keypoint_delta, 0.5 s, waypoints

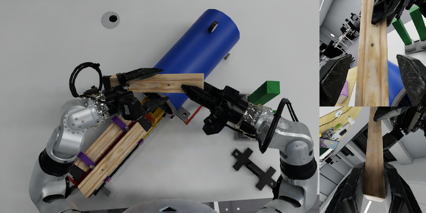R 57 547 169, -87 4 50, -40 -65 -64, 19. L 1 564 174, 91 15 37, 20 63 -75, 57. Camera 839, 0 97 23, 100 0 0

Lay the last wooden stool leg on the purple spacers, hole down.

R500500500494491490506510509 L500500501493477528507523474
